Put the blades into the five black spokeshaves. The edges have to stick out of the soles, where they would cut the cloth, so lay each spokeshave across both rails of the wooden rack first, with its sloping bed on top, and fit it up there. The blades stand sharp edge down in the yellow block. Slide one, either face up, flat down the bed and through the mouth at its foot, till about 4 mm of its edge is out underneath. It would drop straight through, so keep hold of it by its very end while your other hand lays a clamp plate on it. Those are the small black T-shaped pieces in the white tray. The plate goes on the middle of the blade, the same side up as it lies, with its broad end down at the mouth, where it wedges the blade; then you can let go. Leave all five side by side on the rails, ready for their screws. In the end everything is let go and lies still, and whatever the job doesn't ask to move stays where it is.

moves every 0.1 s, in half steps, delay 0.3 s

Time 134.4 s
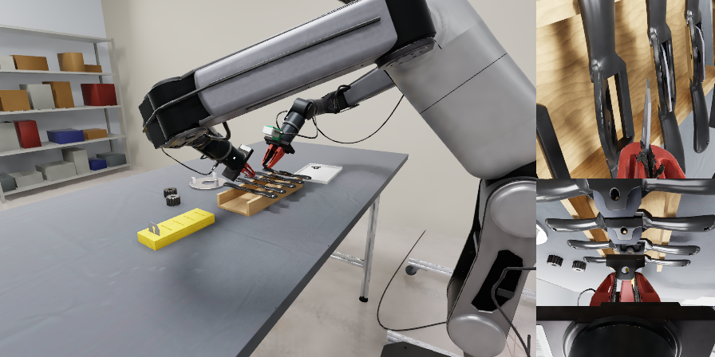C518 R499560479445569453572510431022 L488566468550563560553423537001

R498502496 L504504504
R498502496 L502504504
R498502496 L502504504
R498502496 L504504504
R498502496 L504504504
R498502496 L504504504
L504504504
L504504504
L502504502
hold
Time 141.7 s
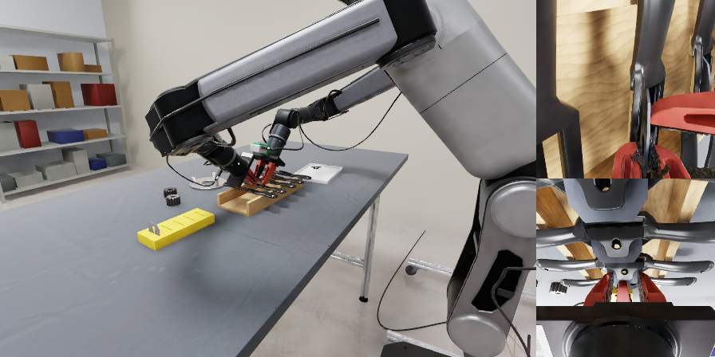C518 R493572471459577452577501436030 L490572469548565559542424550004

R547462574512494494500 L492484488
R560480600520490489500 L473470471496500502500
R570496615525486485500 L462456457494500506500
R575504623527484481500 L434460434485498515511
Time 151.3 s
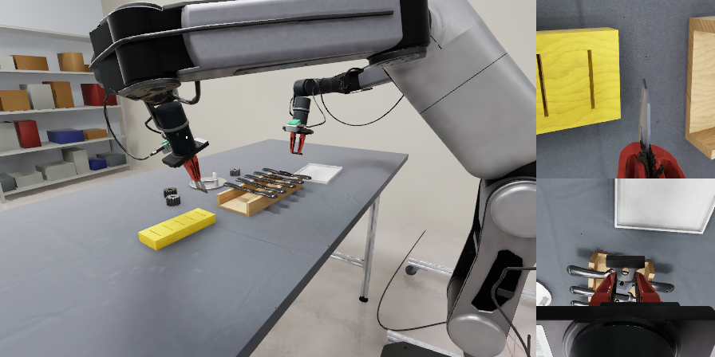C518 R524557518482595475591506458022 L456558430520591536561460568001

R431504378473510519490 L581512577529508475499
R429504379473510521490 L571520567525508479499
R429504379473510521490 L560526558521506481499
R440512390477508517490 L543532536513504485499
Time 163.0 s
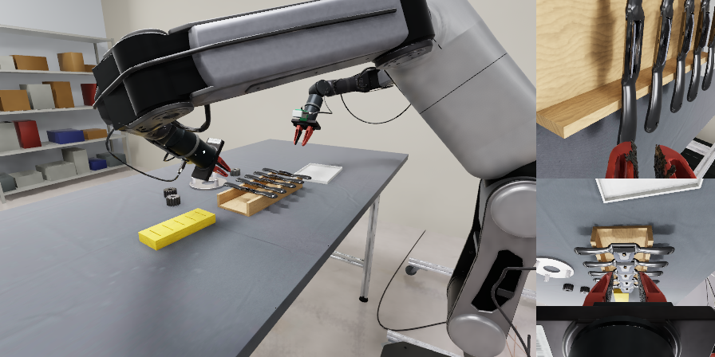C518 R529550521463579451580501440031 L473556438546560565534420549008

hold
hold
hold
hold
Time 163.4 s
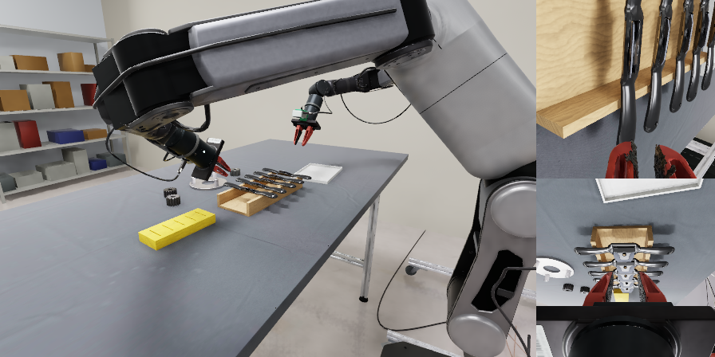C518 R529550521463579451580501440031 L473555438546560565534420549008

hold
hold
hold
hold
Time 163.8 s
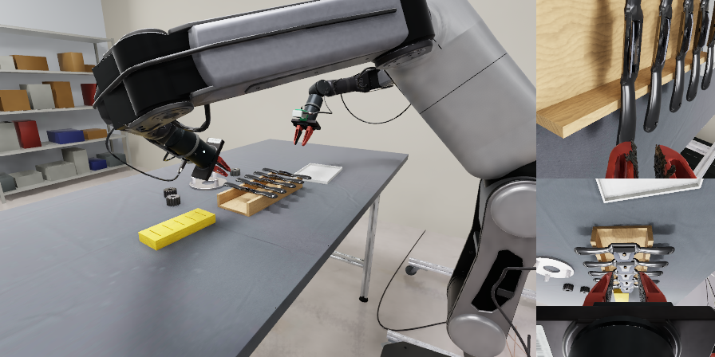C518 R529550521463579451580501440031 L473555438546560565534420549008

done
